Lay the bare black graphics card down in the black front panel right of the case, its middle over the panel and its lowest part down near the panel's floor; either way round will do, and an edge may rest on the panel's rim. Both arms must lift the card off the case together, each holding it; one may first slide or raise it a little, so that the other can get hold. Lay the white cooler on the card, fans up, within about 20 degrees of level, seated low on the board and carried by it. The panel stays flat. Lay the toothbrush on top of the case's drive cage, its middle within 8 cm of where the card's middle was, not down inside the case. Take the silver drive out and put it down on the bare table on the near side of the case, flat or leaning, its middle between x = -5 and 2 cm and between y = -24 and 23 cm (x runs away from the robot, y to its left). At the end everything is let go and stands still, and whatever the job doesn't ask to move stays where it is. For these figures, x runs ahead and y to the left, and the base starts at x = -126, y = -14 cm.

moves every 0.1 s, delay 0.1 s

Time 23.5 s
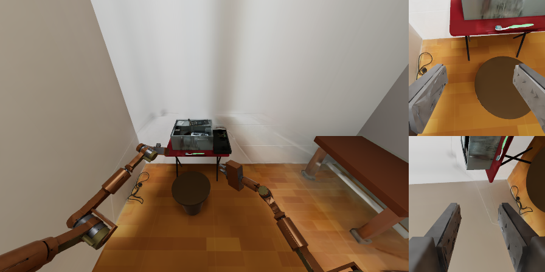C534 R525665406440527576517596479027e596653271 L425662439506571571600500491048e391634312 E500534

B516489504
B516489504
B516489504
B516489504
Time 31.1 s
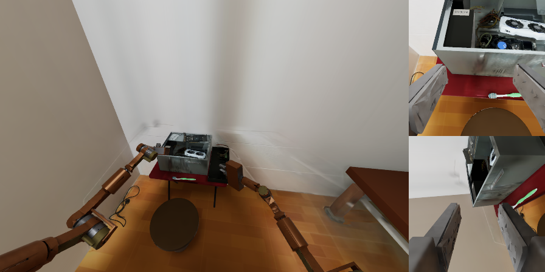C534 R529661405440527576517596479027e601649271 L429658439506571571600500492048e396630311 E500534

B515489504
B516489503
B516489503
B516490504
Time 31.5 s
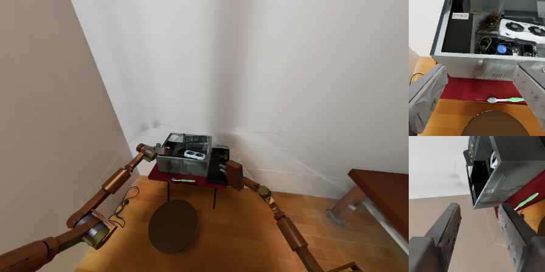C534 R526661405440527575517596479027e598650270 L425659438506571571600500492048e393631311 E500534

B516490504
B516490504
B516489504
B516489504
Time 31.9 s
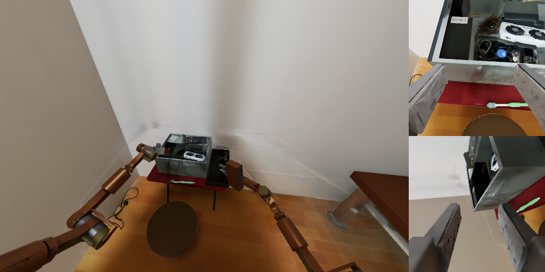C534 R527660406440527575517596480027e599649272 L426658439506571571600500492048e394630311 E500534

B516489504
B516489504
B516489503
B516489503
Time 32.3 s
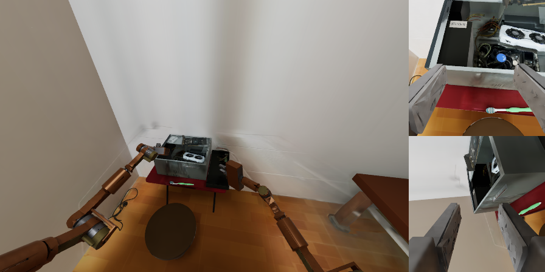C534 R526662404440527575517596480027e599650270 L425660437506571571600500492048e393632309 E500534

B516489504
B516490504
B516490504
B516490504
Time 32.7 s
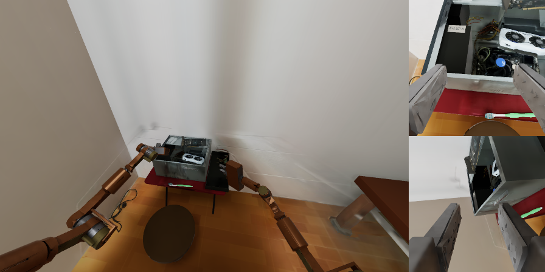C534 R523661402440527576517596479027e595649268 L423658436506571571600500491048e390630308 E500534

B516489503
B516489503
B516489504
B516489504
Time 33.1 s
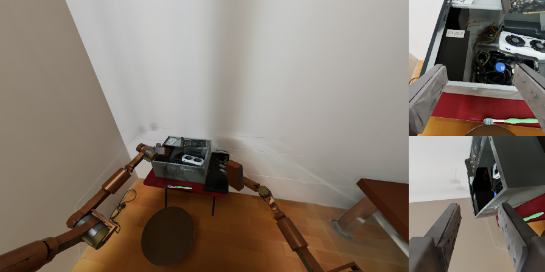C534 R527662404439527575517596480027e601650271 L426660436505571571600500493048e395632308 E500534

B516490504
B516490504
B515490504
B515489503
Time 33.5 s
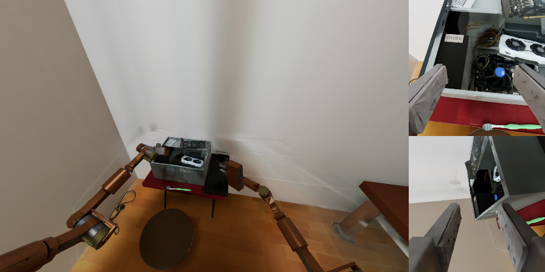C534 R524664401442527577516596479027e592652265 L424662437508571570599500489048e388634310 E500534

B515489504
B516489504
B516489504
B516489503
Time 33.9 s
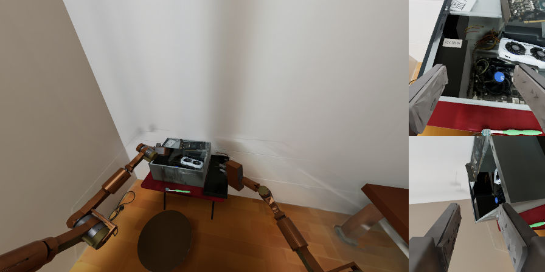C534 R529662406439527575517596480027e602650272 L429659439505571571600500493048e397632311 E500534

B516489503
B516489504
B516490504
B516490504
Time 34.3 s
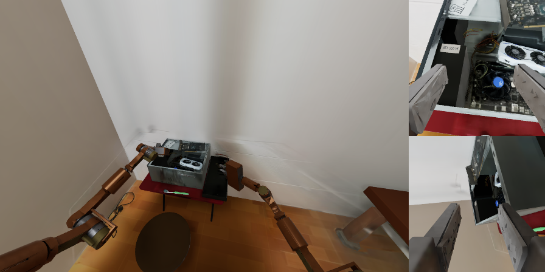C534 R523662403440527576517596479027e595650269 L423660437506571571600500492048e390632309 E500534

B516490504
B516489504
B516489504
B516489504
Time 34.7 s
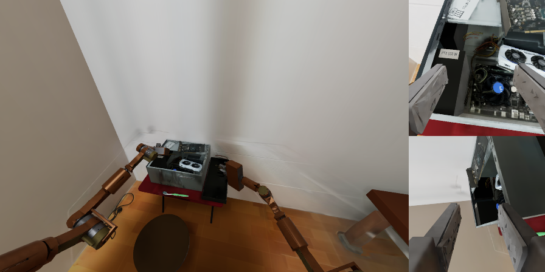C534 R525659403440527575517596479027e597647269 L425656436506571571600500492048e392629309 E500534

B516489503
B516489503
B516489504
B516490504
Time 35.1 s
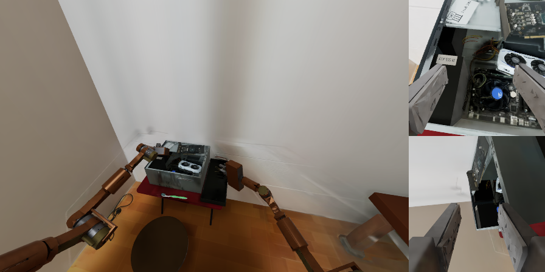C534 R524666401439527575517596480027e597654267 L424663433505571571600500493048e392636306 E500534

B516490504
B515490504
B515489504
B515489503
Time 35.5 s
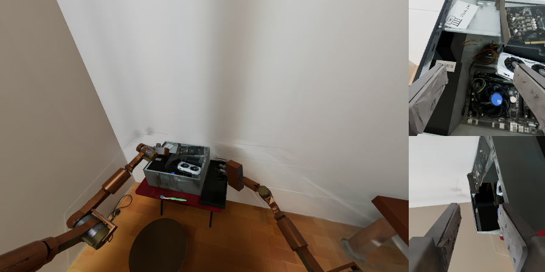C534 R524664402441527576517596479027e595652268 L424662437507571571600500491048e390634310 E500534

B516489503
B516489503
B516489504
B516489504
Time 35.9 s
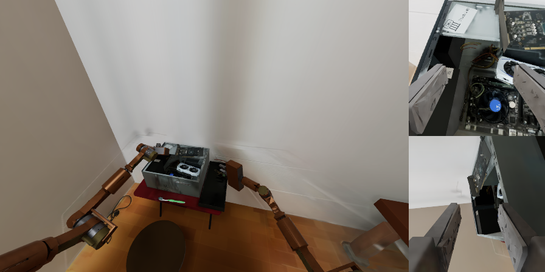C534 R527660401440527575517596479027e600648267 L427658434506571571600500492048e395630307 E500534

B516490504
B516490504
B516490504
B516489504
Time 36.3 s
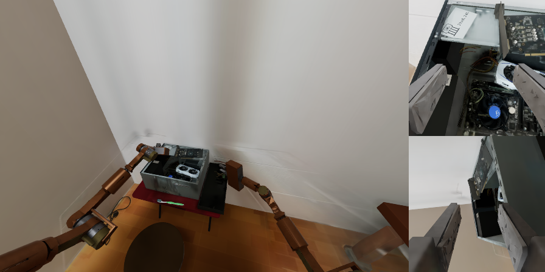C534 R527662404438527574517596480027e602650271 L426659435504571571600500494048e396632307 E500534

B516489504
B516489503
B516489503
B515489503
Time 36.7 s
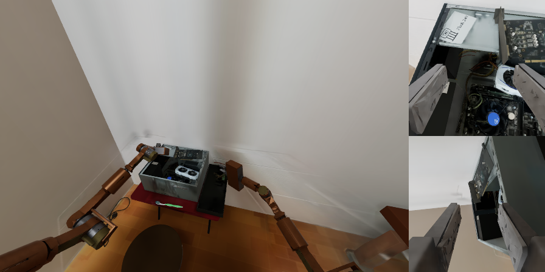C535 R525666401440527575517596479027e598654267 L425664434506571571600500492048e393636306 E500534

B515489504
B515490504
B516490504
B516490504
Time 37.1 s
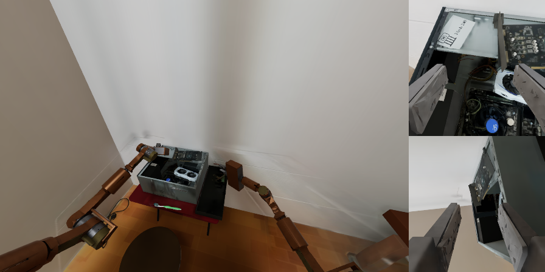C534 R527666403440527575517596480027e599654269 L426664436506571571600500492048e394636308 E500534

B516489504
B516489504
B516489504
B516489504
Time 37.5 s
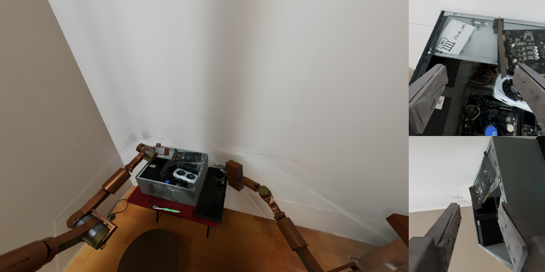C534 R527663404440527575517596479027e599651270 L426660437506571571600500492048e394632309 E500534

B516489503
B516489503
B516489504
B516490504
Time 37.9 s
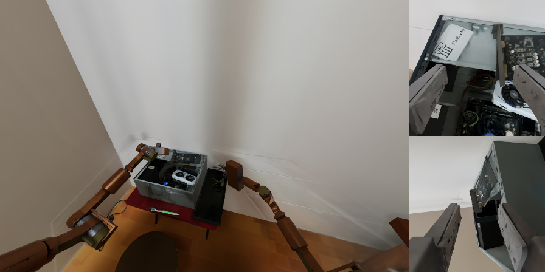C534 R527662407440527575517596479027e599650272 L426659440506571571600500492048e394632312 E500534

B515490504
B515490504
B515489503
B516489503
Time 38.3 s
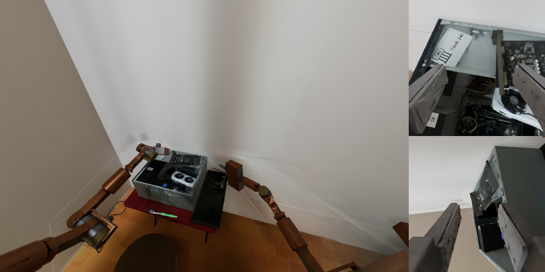C534 R527665402440527576517596479027e598653267 L426662435506571571600500491048e393635308 E500534

B516489504
B516489504
B516489504
B516489504
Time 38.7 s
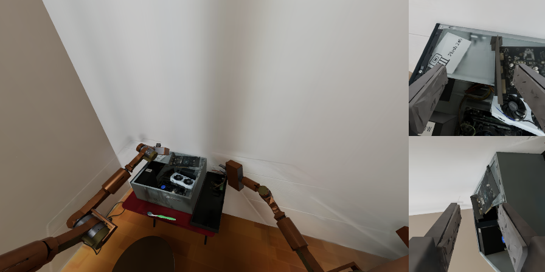C534 R524662402440527576517596479027e595651268 L424660436506571571600500491048e390632309 E500534

B516489504
B512492503
B507495501
hold
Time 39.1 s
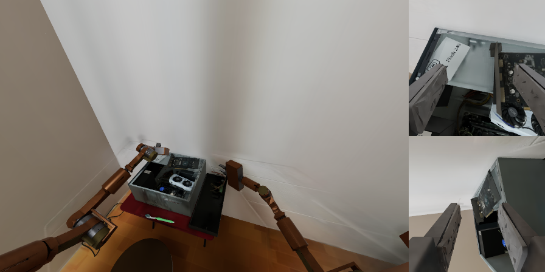C534 R526663404440527575517596479027e598652270 L425661437506571571600500492048e393633309 E500534

hold
hold
hold
E615574
E615574
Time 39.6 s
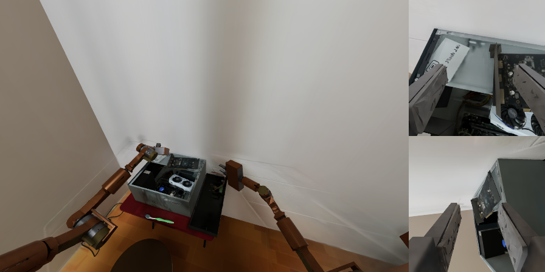C534 R525663404440527575517596479027e598652270 L425661437506571571600500492048e393633309 E503536

E567527
E515503
hold
hold
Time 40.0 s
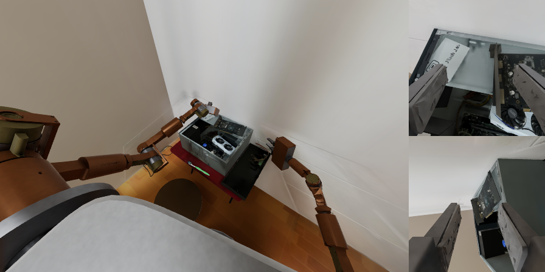C548 R587656378474527593508596474027e601645227 L507654448533571563589500454048e428626344 E523549

R497503503 L501503500
R494506506501500499500 L503505499499500501500
R492508507502500499500 L504506498498500501495
R492508508502500499500 L504506497499500500495
R492508508502500499500 L504507497499500500500
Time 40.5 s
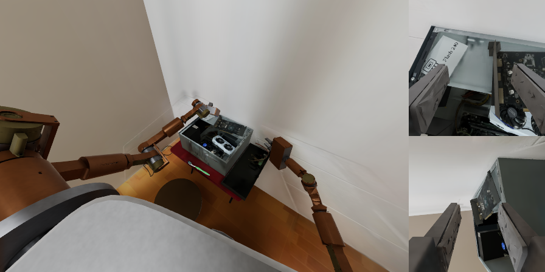C548 R584659381475525593509597477027e601644229 L509656448532572562589500454045e429626344 E523549

R492508508502501498500 L504507498
R493508506 L503505498499500501500
R493507506501500499500e512498507 L503505498
R493507508e515498509 L504506498499501501500
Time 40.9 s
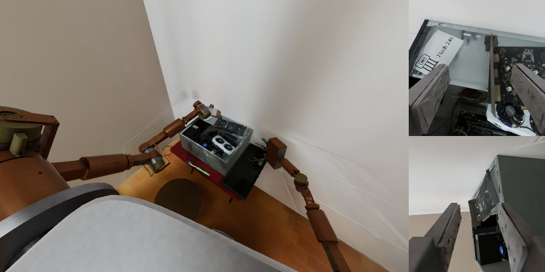C548 R580662384475523594511597479027e602644231 L510659447532573561588500453044e430626343 E523549

R493508508502500498500 L504507497e499497504
R493507507 L503506498499500500500
R493507506501500499500 L503506498
R494505506 L502505499499500501500
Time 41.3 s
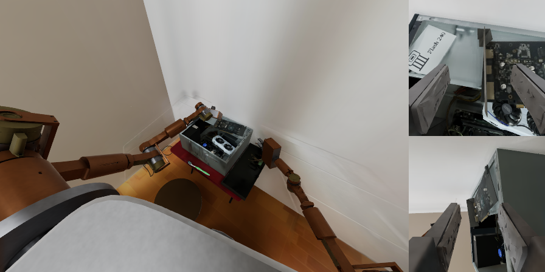C548 R578666387476521595514597481027e605643235 L512662445532574559588500453044e431625344 E523549

R495505505501500500500 L502504499
R495505505 L503503499
R495505505501500500500 L503504498499500500500
R495503504 L502503499
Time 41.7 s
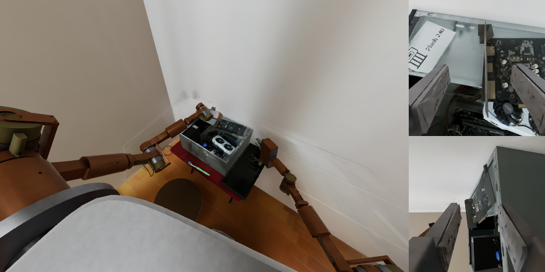C548 R577668389477521595515597483027e603642237 L513664445531575559588500453044e431625344 E523549

R495503503 L501503499
R496503503501500500500 L501503499499500500500
R497503503 L501502499e498497504
R496503503500501500500 L501502499e497497504
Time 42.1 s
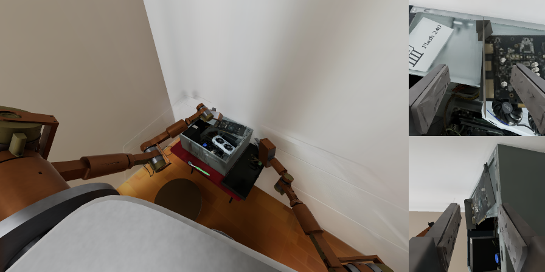C548 R575670391477519595515598484027e596642239 L514665444531576557588500453044e432625344 E523549

R497502502 L501502499
R497502502 L501502500
R498503502501500500500 L502502500499500501500
R498502502
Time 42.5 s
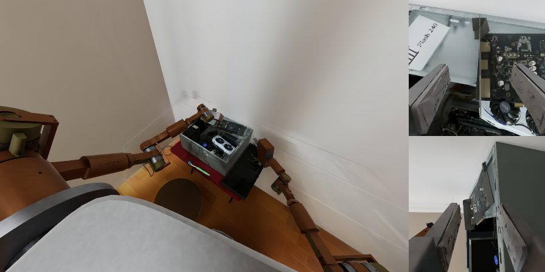C548 R574671392478519596517597485027e593641240 L514666444530576557588500453044e431624345 E523549

R497502502e501499503 L501500499
R497502502501500499500e501499503 L501502499
R496502502 L501502499
R498502503 L501502499
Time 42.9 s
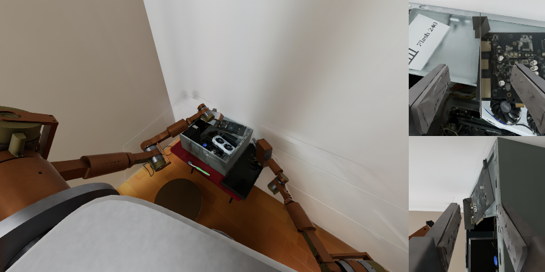C548 R573672392478518596517597486027e591640241 L514666444530576557588500453044e432624345 E523549

R497502503 L501502499
R497502502 L501502500e498497504
R498501501 Le497497505
hold
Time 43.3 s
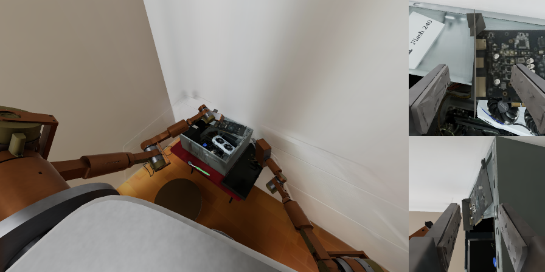C548 R572672393478518596517597486027e590640242 L515668443531577556588500452044e432624345 E523549

hold
hold
hold
L500503501499500500488
L500506502499500500488
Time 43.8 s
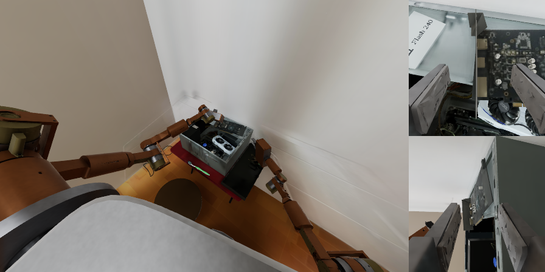C548 R572672393478518596517597486027e589640242 L515668443531577556588500452040e432623345 E523549

L501509504500500500489
L501512506500500500491
L501512506
L501506503
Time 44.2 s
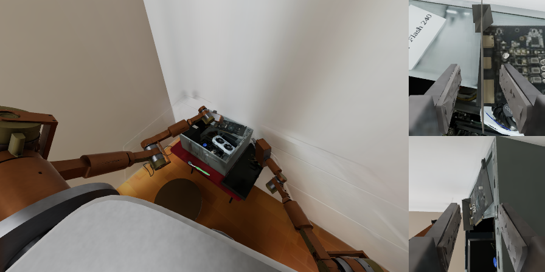C548 R572672393478518596517597486027e589640242 L515672446530577556588500453027e432623346 E523549

L502506504
L503510506
L502508505
L502506505500500499491
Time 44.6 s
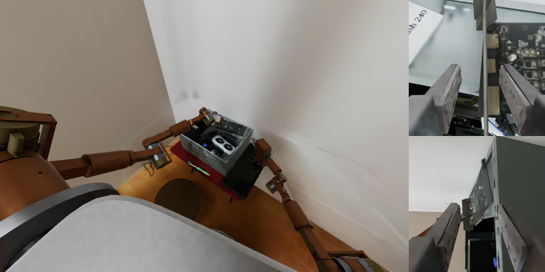C548 R572672393478518596517597486027e589640242 L515676448530577556588500453027e434621347 E523549

L503508506500500499491
L503506505500500500488
L502504503500500500490
L502501502500501500489
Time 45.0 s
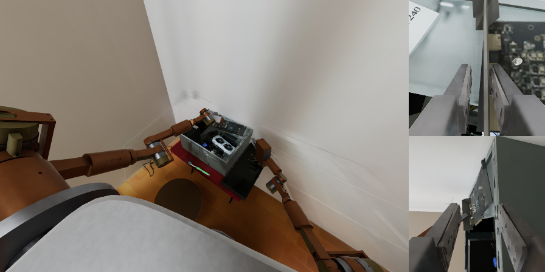C548 R572672393478518596517597486027e589640242 L517679450531577556588499453010e436620348 E523549

L501500501500501500491
hold
hold
L500499500
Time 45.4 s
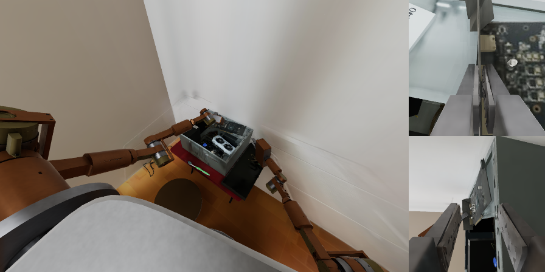C548 R572672393478518596517597486027e589640242 L517679450532577556588498452002e436619348 E523549

L501499499
L503499498498500499500
L505499497496500497500e499495506
L507498497495501496500e499494507
L508499497495501496500
L508499497495500496500
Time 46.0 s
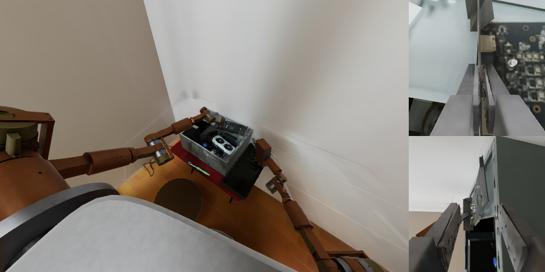C548 R572672393478518596517597486027e589640242 L520680448536579550587492451002e437618350 E523549

L508500496495500496500
L508501495496501496500
L508502495496501497500
L504501497497500498500
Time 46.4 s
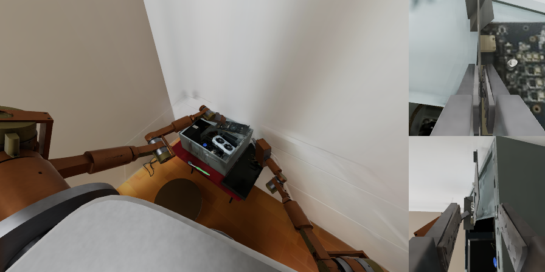C548 R572672393478518596517597486027e589640242 L523680447540580544586484451002e438617351 E523549

L504499496
L504500494
L504500494
L504500494499499499500
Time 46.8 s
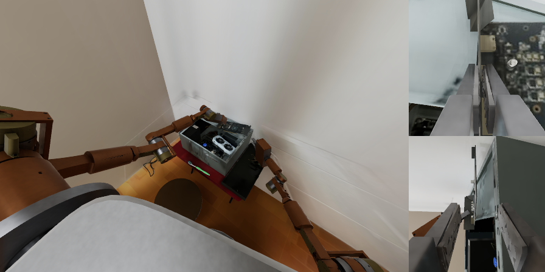C548 R572672393478518596517597486027e589640242 L524680445541580544585483451002e438617350 E523549

L503500495
L502501495
L503500496
L503500496e497499502
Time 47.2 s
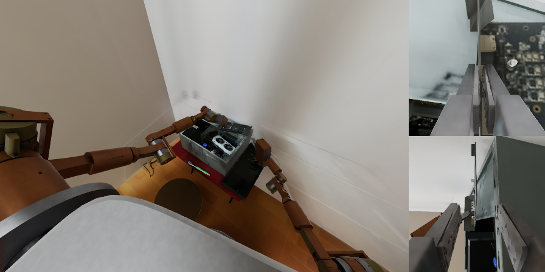C548 R572672393478518596517597486027e589640242 L526680443541580543586482451002e438618349 E523549

L502500496e496499502
L501500497
L502500496
L502500496
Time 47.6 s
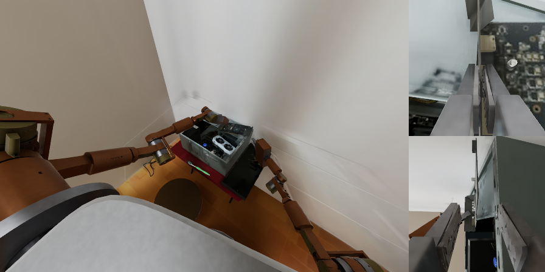C548 R572672393478518596517597486027e589640242 L527680442541580543586482451002e438618349 E523549

L502500496
L502500497
L502500496
L502500496
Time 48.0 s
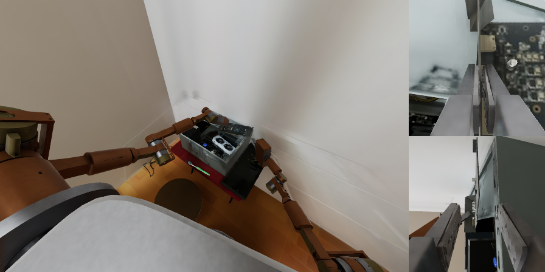C548 R572672393478518596517597486027e589640242 L527680441541580543586482451002e438618349 E523549

L502500496
L501499497
hold
hold
